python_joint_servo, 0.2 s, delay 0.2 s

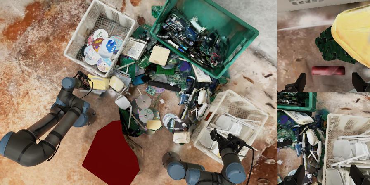R joints -73 -54 -112 -79 83 15, 369 -446 424, 47 1 -88, 0 -100 -1, 88. L joints 91 -116 157 -135 -90 9, 225 524 40, 8 -1 -100, -13 -99 -1, 88. Camera 324 57 1482, 3 3 -100, 46 -89 -1
right.servo_j([-1.271, -0.936, -1.949, -1.372, 1.455, 0.265])
right.gripper.move(0.088)
left.servo_j([1.596, -2.020, 2.740, -2.350, -1.562, 0.154])
left.gripper.move(0.088)

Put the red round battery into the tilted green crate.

left.servo_j([1.596, -1.978, 2.757, -2.409, -1.564, 0.154])
left.gripper.move(0.087)
